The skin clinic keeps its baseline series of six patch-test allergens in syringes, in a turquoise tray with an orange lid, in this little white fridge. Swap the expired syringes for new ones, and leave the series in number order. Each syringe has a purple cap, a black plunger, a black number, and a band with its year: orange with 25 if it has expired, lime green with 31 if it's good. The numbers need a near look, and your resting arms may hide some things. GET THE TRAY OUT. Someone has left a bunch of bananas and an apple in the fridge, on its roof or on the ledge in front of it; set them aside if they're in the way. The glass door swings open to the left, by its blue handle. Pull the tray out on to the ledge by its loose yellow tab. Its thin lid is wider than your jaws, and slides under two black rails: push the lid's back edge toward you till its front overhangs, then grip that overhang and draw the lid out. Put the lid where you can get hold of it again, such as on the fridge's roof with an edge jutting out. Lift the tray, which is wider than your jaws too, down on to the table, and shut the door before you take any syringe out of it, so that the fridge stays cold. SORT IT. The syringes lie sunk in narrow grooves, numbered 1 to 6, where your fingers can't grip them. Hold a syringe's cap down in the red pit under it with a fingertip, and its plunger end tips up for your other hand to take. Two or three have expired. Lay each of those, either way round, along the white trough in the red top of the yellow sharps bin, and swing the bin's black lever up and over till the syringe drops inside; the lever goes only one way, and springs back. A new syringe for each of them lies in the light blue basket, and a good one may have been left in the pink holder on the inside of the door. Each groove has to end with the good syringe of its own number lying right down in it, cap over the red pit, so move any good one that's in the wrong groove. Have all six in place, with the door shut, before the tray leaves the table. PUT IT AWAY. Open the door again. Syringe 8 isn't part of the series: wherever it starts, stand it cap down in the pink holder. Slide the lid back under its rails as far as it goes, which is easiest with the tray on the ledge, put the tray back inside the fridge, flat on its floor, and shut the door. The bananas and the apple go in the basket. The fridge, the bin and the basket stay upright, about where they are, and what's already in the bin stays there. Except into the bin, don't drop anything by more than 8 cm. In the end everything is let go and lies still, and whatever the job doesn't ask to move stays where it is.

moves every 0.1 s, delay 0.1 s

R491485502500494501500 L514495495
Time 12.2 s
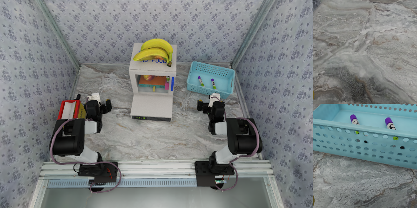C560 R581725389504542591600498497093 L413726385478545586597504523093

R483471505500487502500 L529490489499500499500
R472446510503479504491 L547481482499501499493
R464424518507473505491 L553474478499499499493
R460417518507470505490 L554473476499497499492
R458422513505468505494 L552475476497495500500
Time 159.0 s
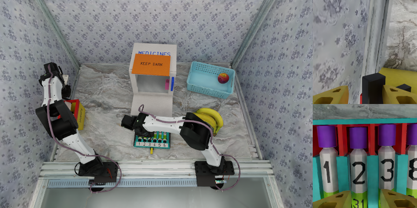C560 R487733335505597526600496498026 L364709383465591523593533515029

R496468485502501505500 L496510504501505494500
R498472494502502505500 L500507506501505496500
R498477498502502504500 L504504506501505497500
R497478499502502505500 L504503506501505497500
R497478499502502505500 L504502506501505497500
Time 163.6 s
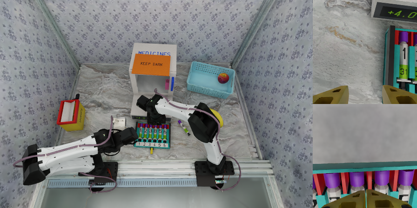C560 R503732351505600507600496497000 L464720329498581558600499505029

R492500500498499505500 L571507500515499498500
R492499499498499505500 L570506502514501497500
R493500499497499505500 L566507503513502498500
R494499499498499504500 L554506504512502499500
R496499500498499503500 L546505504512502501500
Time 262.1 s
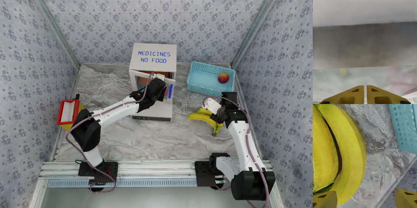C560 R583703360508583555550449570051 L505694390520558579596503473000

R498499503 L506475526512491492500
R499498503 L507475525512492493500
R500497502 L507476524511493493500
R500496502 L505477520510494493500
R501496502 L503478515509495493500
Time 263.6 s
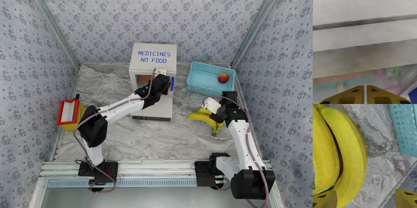C560 R583703361506584555550450571051 L508689398516548586598501481000

R500516513502496499500 L496494471502497498500
R499524518503495499500 L486493454501499499528
R498531519502494500500 L476493439499501501528
R498533514501495500500 L472488438498503501540
R498531512501496501500 L470488446497502501532
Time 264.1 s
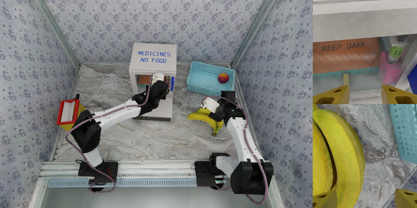C560 R583710366505583555547449572051 L503684386515543589599498484038

R498529508501497501500 L472498457496502503537
R498529506 L475509463494503506521
R498528504 L483520471492503509509
R498526503500498500500 L489523476491504509500
R498519501 L492524480491504509500
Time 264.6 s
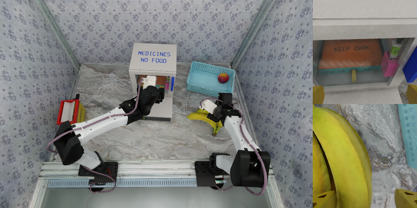C560 R583719369504583555546449573051 L497677379516539591599494486074

R498513500 L493524481492504509500
R498510498 L493523481492504508500
R498510496 L493522481492504508500
R498511495 L494519483492504508500
R498512494 L495514488494503506500
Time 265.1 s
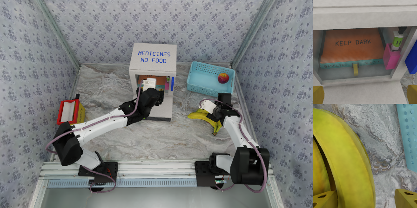C560 R583719370504582557546448572051 L497680376515542589599497485074

R498510495 L497511492495502504500
R498505497 L499510495496502503500
R498502499 L501507497497502502500
R498502499 L501504498
R498502499
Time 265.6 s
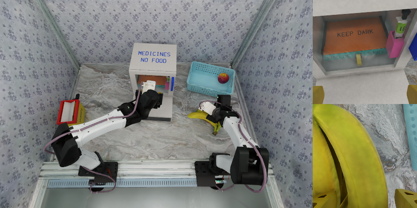C560 R583721369504583556545449573051 L495683374515547587599500483074

R499502498
R499502498
R499501498 L501498501
R499501498 L501498501
R500501498 L501498501
R500501498 L500498501
R499501498 L500498501
R499501498 L501498501
L500498501
hold
L500498501
L501498501
hold
L500498501
R500501499499500500460
R500501499499500500460
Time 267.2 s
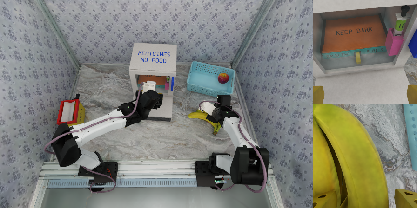C560 R583721369503582557545448573033 L496683374515547587598500483075

R500500499499501500467
R501501499499501500471
R501501499499501500471
R501501499499501500471
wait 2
R500492498
R500483497497501500490
R501471505498499500490
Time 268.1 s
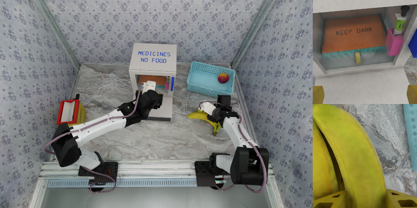C560 R583721368503585553545451575030 L496683374515547587598500483075

R501460516500497500490
R503447540506494499490
R504442558509492498490
R507442566510491498490
R507442567510491498490
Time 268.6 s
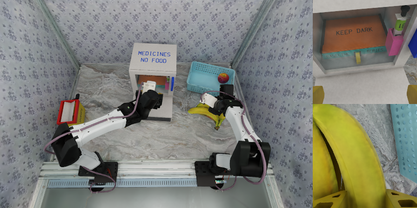C560 R582708379499585552541453578030 L496683374515547587598500483075

R508444567510490498490
R507447567509490497490
R508453568509490497490
R508459568509490497490
R508466570509491498490
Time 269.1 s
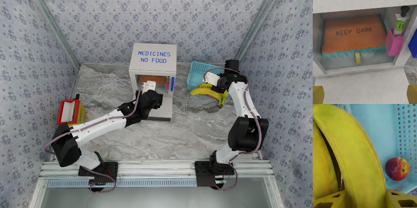C560 R584693407492582557530447579030 L496683374516547587598500483075

R509471571509491498490
R509478573509491498490
R509484573509491498490
R509489567508492498490
R509493561507493498490
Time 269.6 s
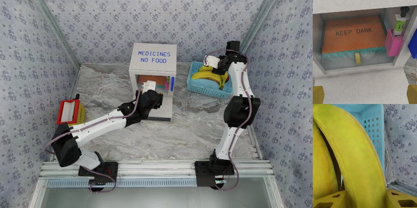C560 R585690434487579560522443579030 L496683374516547587598499483075

R508503544503495499490
R506512530500497499490
R505524514496498500490
R505529509495499500490
R505529508496500500490
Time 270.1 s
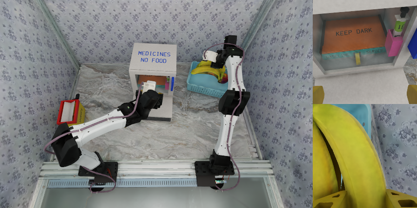C560 R586699442485582555519448583030 L496683374516547587598499483075

R505525510499500499490
R505519512
R506518513505500499490
R506517513507500498490
R506510514509500498490
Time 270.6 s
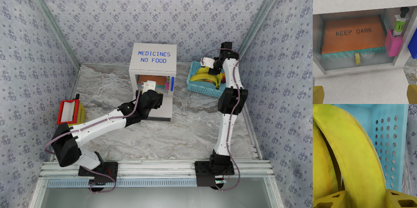C560 R586716440484588545520458589030 L496683374516547587598499483075

R506494515512500498490
R506487515512500497490
R506490514511500498490
R506493513510500498490
R506495512509500498490
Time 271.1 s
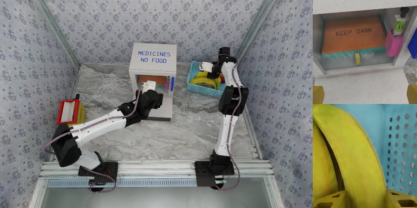C560 R585719439483587547520456588030 L496683374516547587598499483075

R506498511508500498490
R506498511507500498490
R506498512507500498490
R506497512506500498490
R506497511506500498490
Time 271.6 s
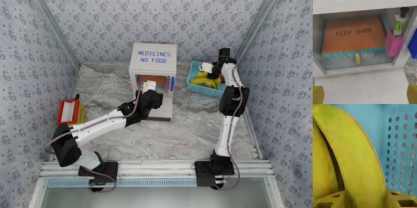C560 R585719439483586549520454587030 L496683374516547587598499483075

R506498511506500498490
R506498511506500498490
R506498510505501498490
R506498508504501498490
R506498508504501498490
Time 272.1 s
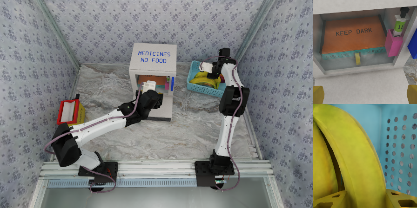C560 R585719440483585551519452586030 L496683374516547587598499483075

R506498507503501499490
R506498505
R504498504
R502498503
R500499503
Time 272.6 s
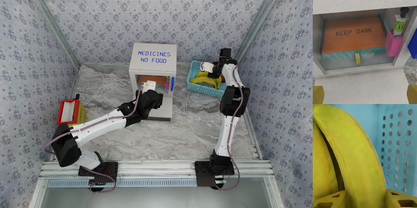C560 R587719441484584553520450585030 L496683374516547587598499483075

R500499502
R500499502
R500498502
R500497502
R500498502
R500497501
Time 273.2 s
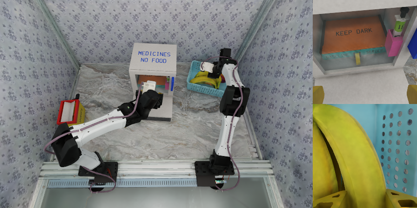C560 R587719442484584553520450585030 L496683374516547587598499483075

R499498501
R499498500
hold
hold
hold
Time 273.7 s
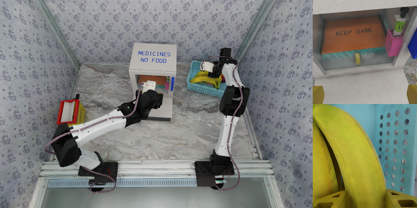C560 R587718442485583553520450584030 L496683374516547587598499483075

R499500499500500500523
R499499499500500500523
R500500499500500500520
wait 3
R500490496499500500500
R500479492
R500468489498500500500
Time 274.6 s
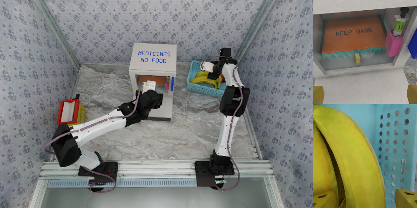C560 R587718442485583553520450584052 L496683374516547587598499483075

R500459487
R500452483
R500450479500499500500
R499456464498499500513
R498456452499500500513
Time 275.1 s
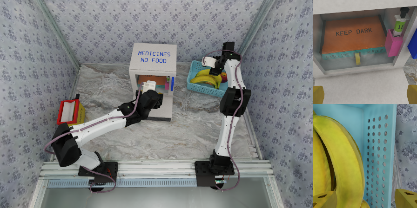C560 R587705440485583553519449584058 L496683374516547587598499483075

R498459449499500500513
R498465452499500500507
R500476464499500500507
R500489468497500501500
R501497476496500501500
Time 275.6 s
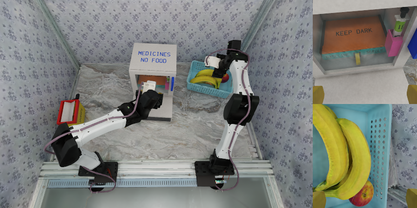C560 R586692426485582555519447583074 L496683374516547587598499483075

R501499482497500501500
R500497486
R500496487
R500493488
R500492489
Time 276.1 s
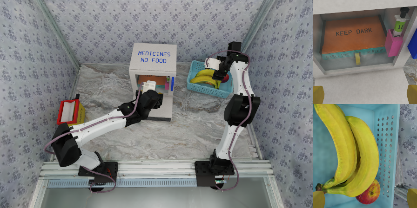C560 R586693424485583553519449584074 L496683374516547587598499483075

R500493490
R500496493
R499502496
R499505498
R498505499
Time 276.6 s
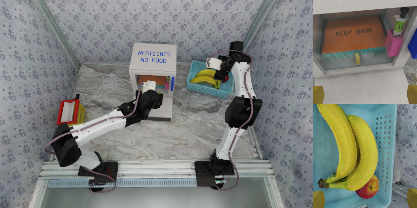C560 R587690422486583554519449584074 L496683374516547587598499483075

R498504500
R499503501
R499502501
R499502501
R499502501
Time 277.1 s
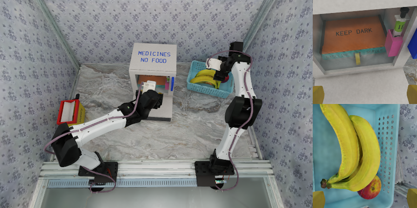C560 R587691422485583554519449584074 L496683374516547587598499483075

R500502501
R500502501
R500502501
hold
R500502501
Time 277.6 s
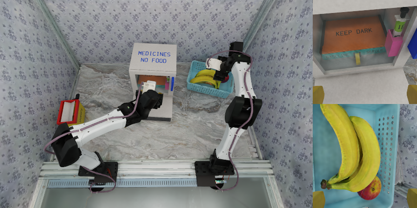C560 R586691422485583554519449584074 L496683374516547587598499483075

hold
hold
hold
hold
hold
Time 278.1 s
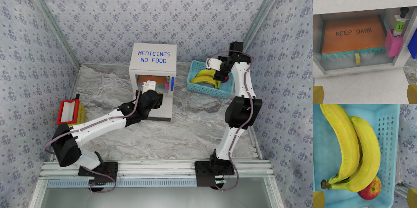C560 R586691422485583554519449584074 L496683374516547587598499483075

hold
hold
hold
hold
hold
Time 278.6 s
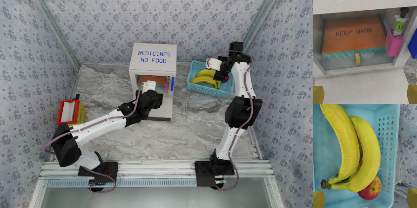C560 R586691422485583554519449584074 L496683374516547587598499483075

done
